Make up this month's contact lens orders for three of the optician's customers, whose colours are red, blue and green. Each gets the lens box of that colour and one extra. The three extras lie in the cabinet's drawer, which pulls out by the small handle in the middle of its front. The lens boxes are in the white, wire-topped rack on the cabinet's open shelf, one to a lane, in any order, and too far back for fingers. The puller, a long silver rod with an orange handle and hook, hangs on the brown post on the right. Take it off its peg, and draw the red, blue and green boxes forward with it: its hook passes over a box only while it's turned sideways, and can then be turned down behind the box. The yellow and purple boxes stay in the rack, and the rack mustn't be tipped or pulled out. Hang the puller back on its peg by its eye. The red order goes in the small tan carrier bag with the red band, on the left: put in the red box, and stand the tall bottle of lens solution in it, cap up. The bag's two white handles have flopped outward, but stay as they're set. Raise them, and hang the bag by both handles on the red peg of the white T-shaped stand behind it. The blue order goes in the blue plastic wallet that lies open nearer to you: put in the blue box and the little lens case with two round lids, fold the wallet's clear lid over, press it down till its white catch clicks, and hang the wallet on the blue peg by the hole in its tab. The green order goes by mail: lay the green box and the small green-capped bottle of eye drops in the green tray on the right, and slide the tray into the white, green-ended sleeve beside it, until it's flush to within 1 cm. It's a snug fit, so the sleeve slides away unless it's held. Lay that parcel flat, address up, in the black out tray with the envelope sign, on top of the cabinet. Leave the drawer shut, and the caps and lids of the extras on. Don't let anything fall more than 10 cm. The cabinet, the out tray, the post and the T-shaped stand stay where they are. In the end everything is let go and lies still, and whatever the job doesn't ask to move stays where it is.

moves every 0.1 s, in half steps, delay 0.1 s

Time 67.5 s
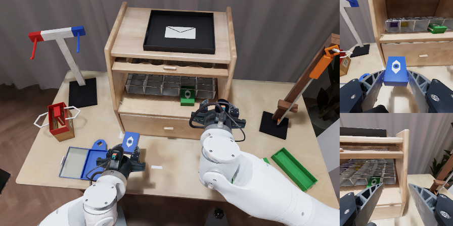C556 R538638353515537592599499485059e592630253 L464673329509551586599502489050e396645228

R447540514496494500500e457540511 L437526492494496500490
R447546514494494502500 L437528494494496500490
R447546516496492500500 L435528494496496500490
R451542517496492500500 L433530495494494502490
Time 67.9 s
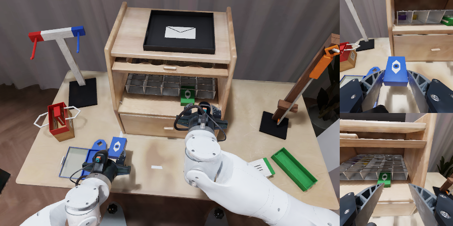C556 R526646356509539592600499490059e584637257 L452678327507554584600500491050e387637224

R451544517496492500500 L434530497494494502490e477464482
R465530514e468524504 L438528498496496500490
R478522508498498500500e474522498 L442528496494496500490
R490514505 L456518499
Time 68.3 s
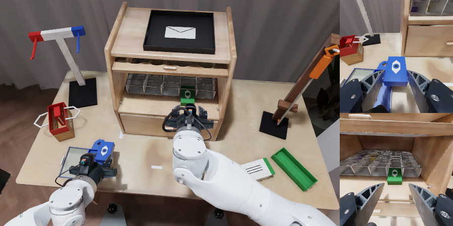C556 R517653359505540591600499495059e579640259 L440684326505558582600500494050e382629221

R498506504 L466514500
L468514498498498500490
L470514498496496500490
L474510500
